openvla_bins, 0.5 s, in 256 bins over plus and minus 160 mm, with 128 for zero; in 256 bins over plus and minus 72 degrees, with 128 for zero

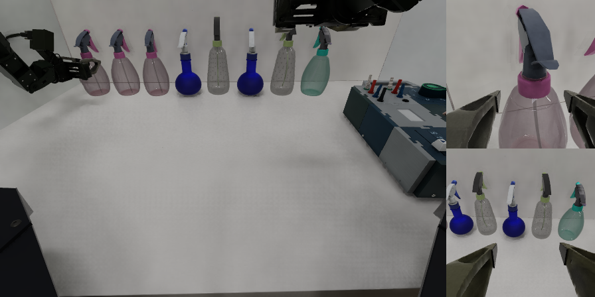R 138 -217 387, -2 -36 93, 100 -3 1, 67. L -431 -274 725, 26 -53 81, 97 15 -22, 67. Camera 310, -1 -80 -60

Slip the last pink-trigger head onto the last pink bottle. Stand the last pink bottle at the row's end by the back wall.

128 128 128 128 128 128 255 121 141 86 126 127 126 255
